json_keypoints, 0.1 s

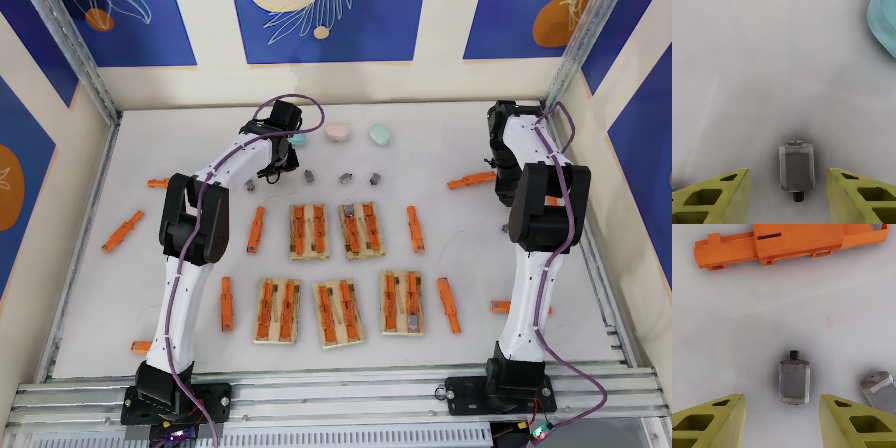R 426 -421 48, -8 -41 -91, -97 26 -3, 36. L 545 142 33, 47 13 -87, 27 -96 0, 35. Camera -178 -4 954, 51 0 -86, -3 -100 -2
{"right": {"points": [435.5, -372.8, 157.0, 452.9, -428.7, 48.6, 398.5, -414.2, 46.9]}, "left": {"points": [488.2, 126.7, 137.9, 552.2, 115.9, 33.2, 537.0, 169.0, 33.1]}}

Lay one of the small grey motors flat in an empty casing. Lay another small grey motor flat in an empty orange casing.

{"right": {"points": [435.4, -370.7, 147.0, 449.4, -426.9, 38.1, 395.0, -411.5, 37.8]}, "left": {"points": [487.5, 123.1, 140.3, 552.7, 111.3, 36.4, 538.0, 165.1, 36.0]}}
